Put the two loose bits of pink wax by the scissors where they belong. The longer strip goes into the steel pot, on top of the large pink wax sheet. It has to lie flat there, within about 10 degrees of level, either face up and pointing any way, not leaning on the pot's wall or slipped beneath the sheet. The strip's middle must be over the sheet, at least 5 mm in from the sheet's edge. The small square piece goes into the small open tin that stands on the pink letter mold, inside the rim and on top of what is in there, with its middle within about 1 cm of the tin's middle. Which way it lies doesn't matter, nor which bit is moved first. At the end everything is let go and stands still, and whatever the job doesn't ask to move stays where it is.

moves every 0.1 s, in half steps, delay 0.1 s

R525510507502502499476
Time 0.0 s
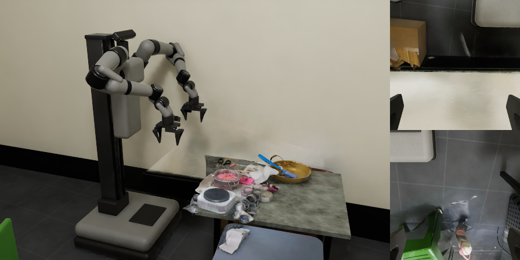C520 R467674673500600499594499467090e399587640 L497675761499600501405499532089e465586829

R551518510504504495476 L492506499
R582528522509508491487 L490506500
R597538528513512491500 L494504499
R615544535519516486500 L494502499
R620548539524520482500 L494502499
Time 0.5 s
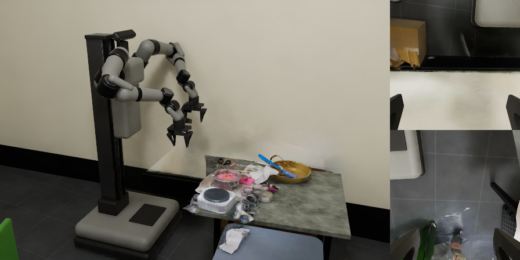C520 R485680677507600506592496461065e410598641 L497675761499600501405499532089e465586829

R619552542527520483500 L496502498
R617554546530520483500e557588538 L496502498
R616548544529518486500e558578547
R614542538525516487500
R602534535519512489500
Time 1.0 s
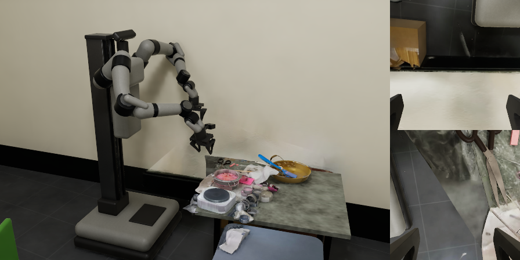C520 R515691686523594525583495444065e425619649 L497675761499600501405499532089e465586829

R585532535514508492500
R566524526509504496500
R555514517506504495500
R529506509
R511500502
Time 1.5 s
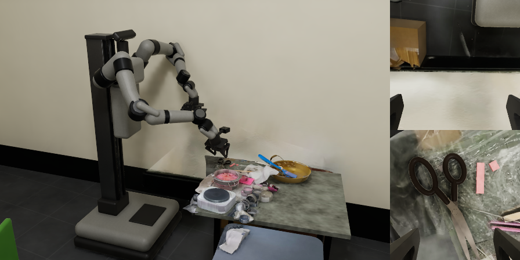C520 R532697692529590533580496440065e435628660 L497675761499600501405499532089e465586829

R502502496
R501502494
R501502494
R501500494
R501500494
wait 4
R511504502500500500460
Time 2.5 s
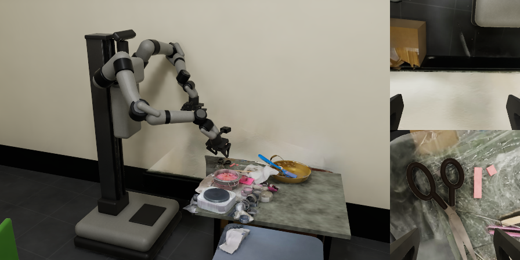C520 R533698692530590533579496439065e436628661 L497675761499600501405499532089e465586829

R522508504501502502460
R538514512506508501470
R552514524510510497491
R558518525511512495500
R553528526510512497500
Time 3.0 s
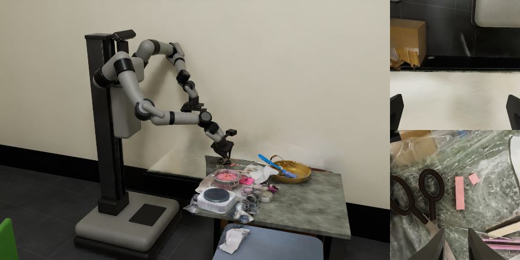C520 R541701691533588534575498434021e442629667 L497675761499600501405499532089e465586829

R534536523507508500500
R519534523504504499500
R506526518
R498520511
R498510504
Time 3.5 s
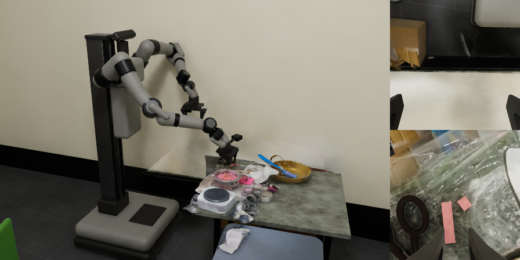C520 R547709695535587536571500430021e448631677 L497675761499600501405499532089e465586829

hold
R504496502
R502496503
R502496503
hold
R499502506
R496508508
R495512506
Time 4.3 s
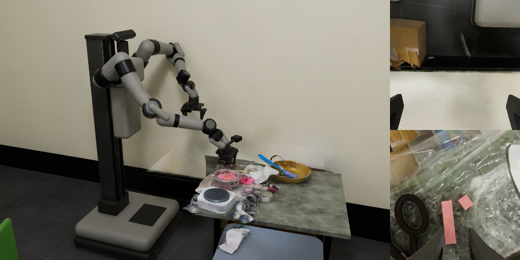C520 R547710694536587535571499430021e448631677 L497675761499600501405499532089e465586829

R493516507
R496510505
R495510504
R496508501
R497506500
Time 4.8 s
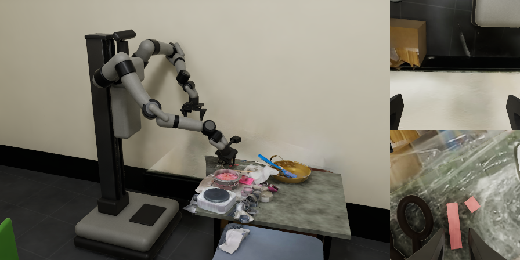C520 R546712696536586536571500430021e448632678 L497675761499600501405499532089e465586829

R497504500
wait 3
R499504498
R497506500
R498504501500500500495
R500502500500500500495
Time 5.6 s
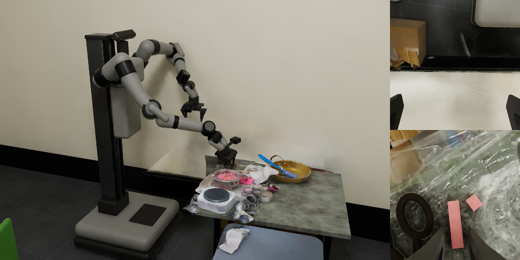C520 R546713696535586536571500430020e448633678 L497675761499600501405499532089e465586829

R500500500500500500495
R500500500500500500495
R500500500500500500495
R500500500500500500495
R500500500500500500495
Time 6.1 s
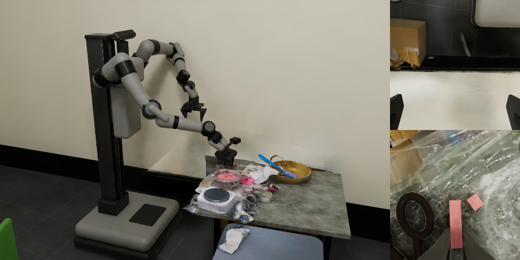C520 R545713696535586536571500430010e447633678 L497675761499600501405499532089e465586829

R500500500500500500495
R500500500500500500495
R500500500500500500495
R500500500500500500509
hold
hold
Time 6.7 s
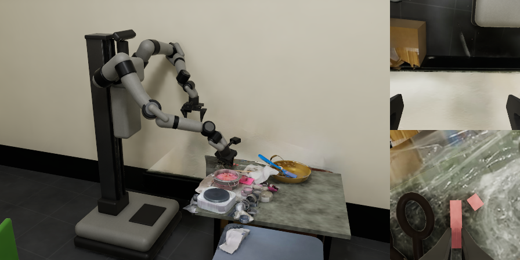C520 R545713696535586536571500430009e447633678 L497675761499600501405499532089e465586829

hold
R504488499
R507478500
R498462484501502502500
R493446473500504500500
R476446436498510501500
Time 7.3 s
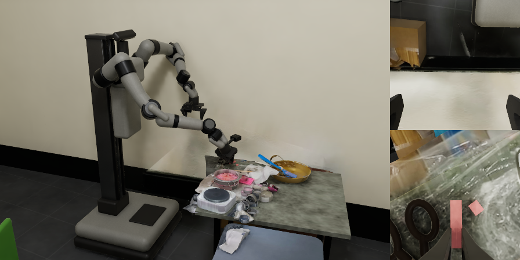C520 R546708697536586537571501429009e446632675 L497675761499600501405499532089e465586829

R462452417497516502500
R455454394497522502500
R456452381497526502500
R461460368497530502500
R468464360497530502500
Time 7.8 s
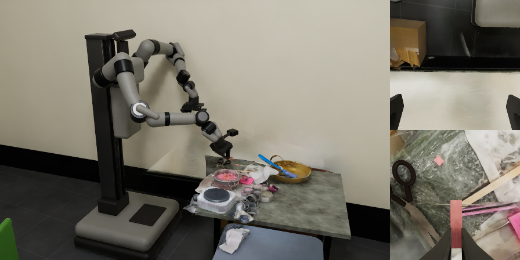C520 R538694675541586530559500419009e436630661 L497675761499600501405499532089e465586829

R478476368500528503500
R488482375501526502500
R495502395501520502500
R504510413502512499500
R503524446502506499500
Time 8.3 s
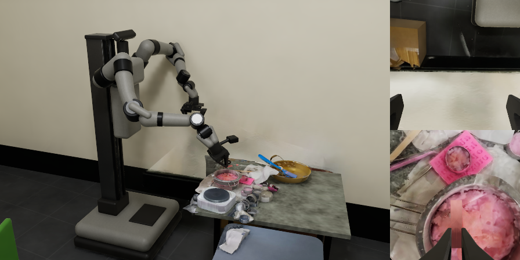C520 R535692644545587520539500408009e431627655 L497675761499600501405499532089e465586829

R503530480502504499500
R505520504
R506506508
hold
hold
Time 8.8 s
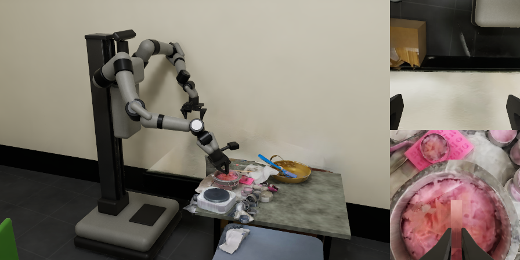C520 R535696639546587519537501407009e434627656 L497675761499600501405499532089e465586829

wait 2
R498506501
R497516502
R494524505
R492528506
R494526505
R497520502
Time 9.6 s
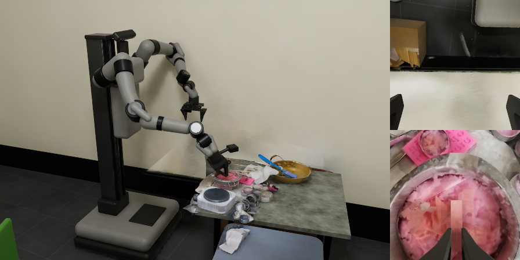C520 R535699640546587519537500407009e433628657 L497675761499600501405499532089e465586829

R497516502
R497512502
R498508501
R500506500
R500504500500500500514
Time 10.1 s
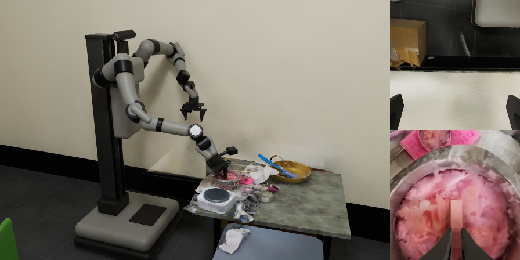C520 R534702640546587519537501407009e433629658 L497675761499600501405499532089e465586829

R501500502500500500513
R500500500500500500508
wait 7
R502488499
R504476499
R513460511500502500500
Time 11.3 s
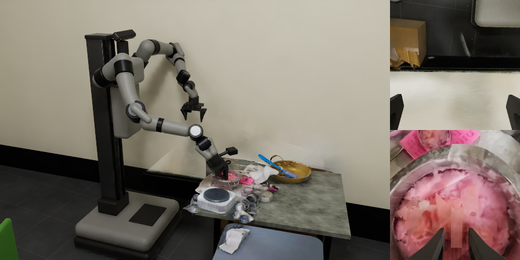C520 R534702640546586519537501407021e434629658 L497675761499600501405499532089e465586829

R521448519500504500500
R537450547499508498500
R544458572499512498500
R554474612502516496512
R557484627504520495512
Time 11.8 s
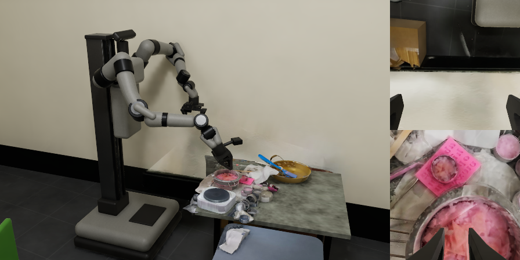C520 R541692649548587513528498404023e437629661 L497675761499600501405499532089e465586829

R553502634505522496507
R548516634505524496500
R544524629505524496494
R535532623505522496494
R527540609503516498500
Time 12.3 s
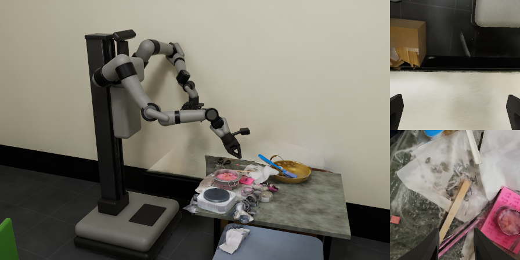C520 R554693677554584503507498400028e448636681 L497675761499600501405499532089e465586829

R526540600505512496500
R512544575503510498500
R506546560503508498500
R495548534
R486546518
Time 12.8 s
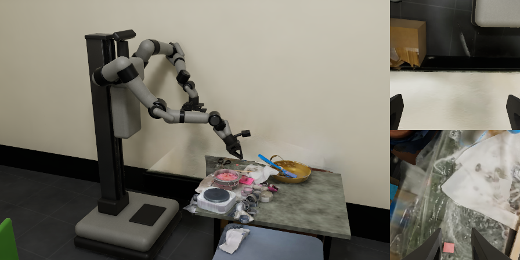C520 R558703696556583499498500400026e453637697 L497675761499600501405499532089e465586829

R489532505
R488528501e494514512
R493514497e495510511
R497506507
R503498508
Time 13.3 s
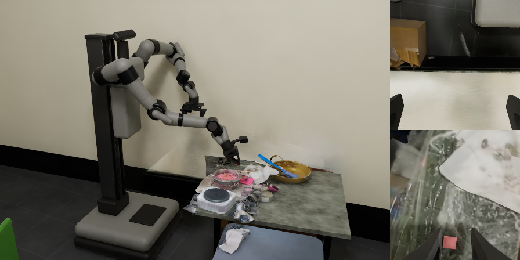C520 R555710696556583497496499400026e452639699 L497675761499600501405499532089e465586829

R505496506
R502498503
hold
hold
hold
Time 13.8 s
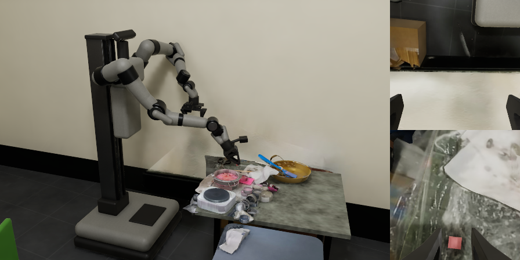C520 R556710697556583498497500400026e452639699 L497675761499600501405499532089e465586829

hold
R498502501
R495506504
R494510502
R492514503
R491514501
R493514500
R493512500
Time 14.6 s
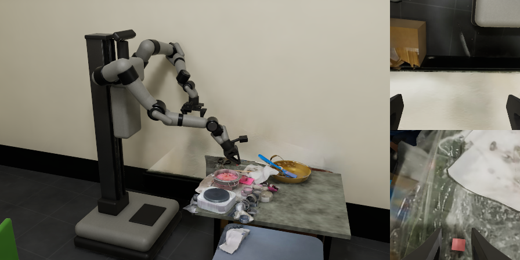C520 R556710698557582499497501400026e451640699 L497675761499600501405499532089e465586829

R494508499e497508510
R496504498e497508510
R494508502
R495504506
hold
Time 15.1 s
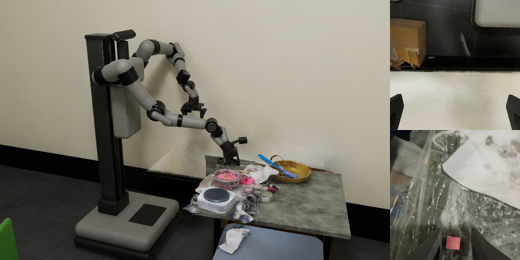C520 R555712697557582498497500400026e451641700 L497675761499600501405499532089e465586829

R496504501
hold
hold
hold
hold
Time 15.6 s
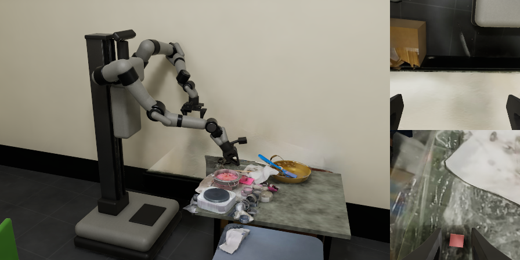C520 R555712698556583499497500400026e451641700 L497675761499600501405499532089e465586829

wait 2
R500502500
R499504498
R499506498
R499506498
R497506500500502500495
R500502500500502500495
R501502502500502500495
R502500499499500498495
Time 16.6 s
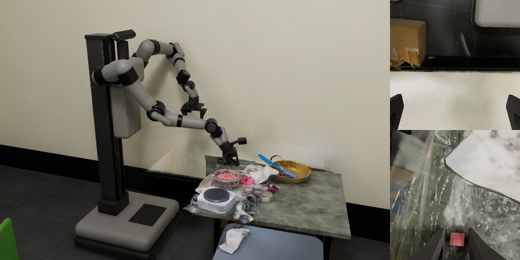C520 R554713698556583498496501400021e451641701 L497675761499600501405499532089e465586829

R502500499499500498495
R502500499500500500495
R500500500502500499495
R499502498500500500495
R499500498500500500495
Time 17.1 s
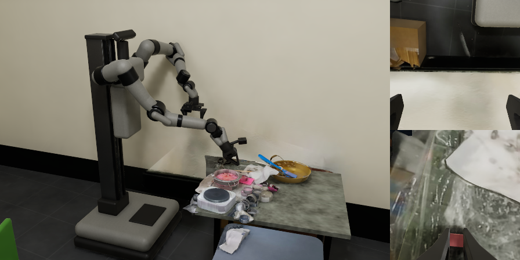C520 R555713698556583498496500400012e451641701 L497675761499600501405499532089e465586829

R500500500500500500495
R500500500500500500495
R500500500500500500509
hold
hold
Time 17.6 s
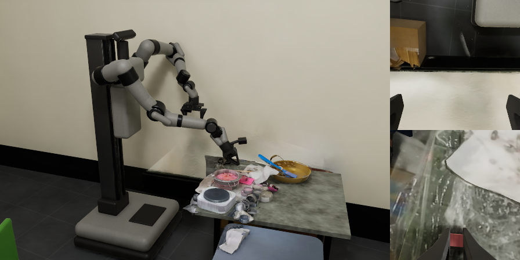C520 R555713698556583498496501400011e451641701 L497675761499600501405499532089e465586829

hold
R504490499
R509478499
R509462489496496501500
R514446475490490500500
R509446451484482499500
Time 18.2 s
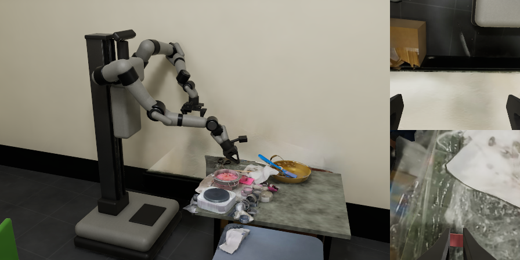C520 R556708697556583498498499400011e450641699 L497675761499600501405499532089e465586829

R499454431478478501500
R490464411470472502500
R487468403465468503500
R488472395464466504500
R487478391465468506500
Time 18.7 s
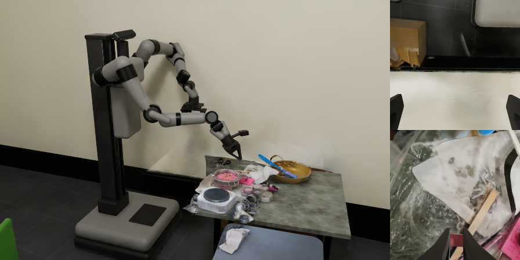C520 R555699682556583495523478405011e447639686 L497675761499600501405499532089e465586829

R494486400471474504500
R497494411477478502500
R499510434484484502500
R501520450488490501500
R501514474496496501500
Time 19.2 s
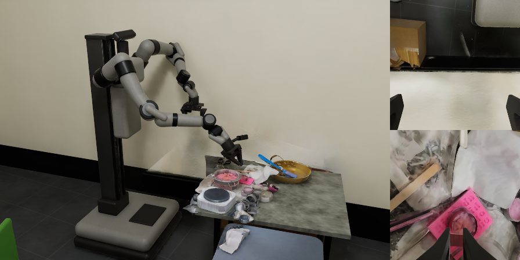C520 R554698662556582489541461418011e445632673 L497675761499600501405499532089e465586829

R501502492
R506492501
R507494503
R507494503
R505492504
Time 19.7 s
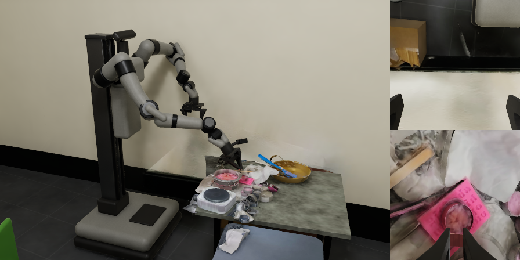C520 R553700659555582488542460419011e446632673 L497675761499600501405499532089e465586829

R503496500
hold
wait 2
R508506497
R516510491
R520514493
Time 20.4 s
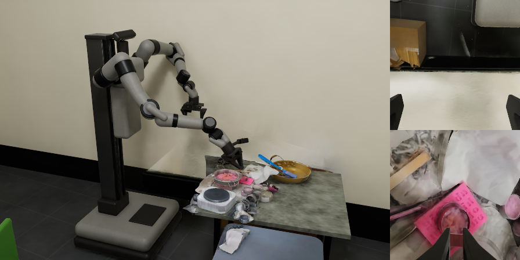C520 R554700659556582488542459419011e446631674 L497675761499600501405499532089e465586829

R523510498
R518510504
R513510508
R505510511
R498512511
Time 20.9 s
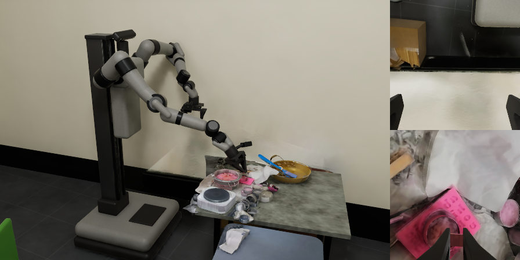C520 R558703656556582488542459419011e454626682 L497675761499600501405499532089e465586829

R497510507
R496510501
R496510501
R495512504
R494510502
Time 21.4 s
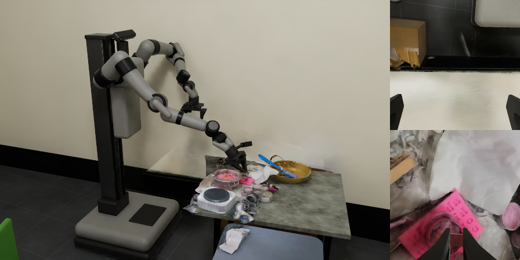C520 R559703656556582488542459419011e455626683 L497675761499600501405499532089e465586829

R495508504
R496506501
R496506498
R496504498498502501507
R496504498
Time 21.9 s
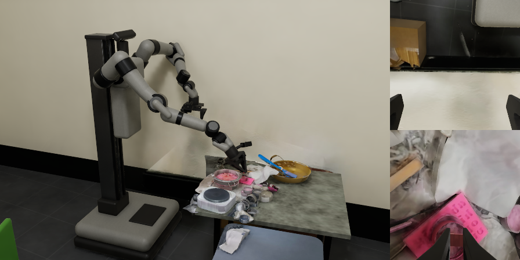C520 R559704658556582489543460419011e455626683 L497675761499600501405499532089e465586829

R497504500
R499504498
hold
R500500507
R500500507
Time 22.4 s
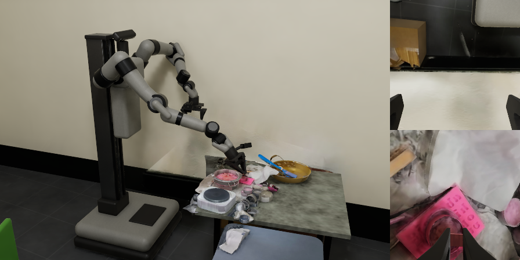C520 R558705657556582488542459419011e455626683 L497675761499600501405499532089e465586829

R499498496
R502494489
R502496499
R501498502
hold
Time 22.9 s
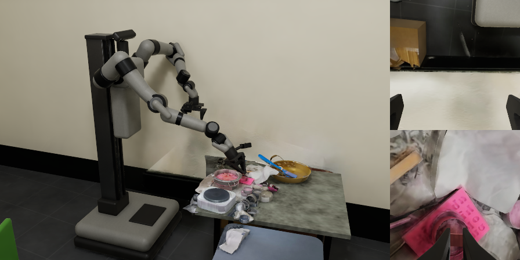C520 R558705657556582488542460419011e455626683 L497675761499600501405499532089e465586829

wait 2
R499500496
R498500494
R498500494
R499500496
R500500497500500500514
R500500500500500500509
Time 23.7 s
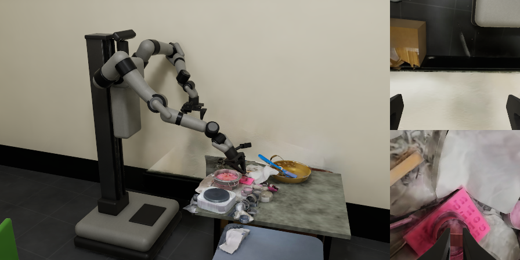C520 R558705657556582488542460419013e455626683 L497675761499600501405499532089e465586829

hold
R500502503
hold
hold
hold
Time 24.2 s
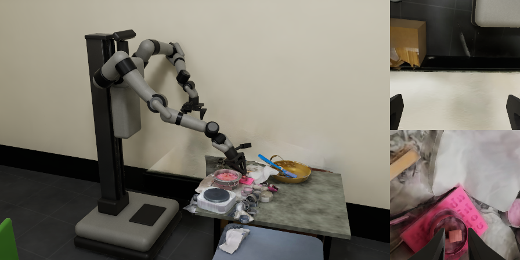C520 R558705656556582488542459419020e455626682 L497675761499600501405499532089e465586829

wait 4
R501490502
R505478504
R506456501
R501440492
R494428495498500497526
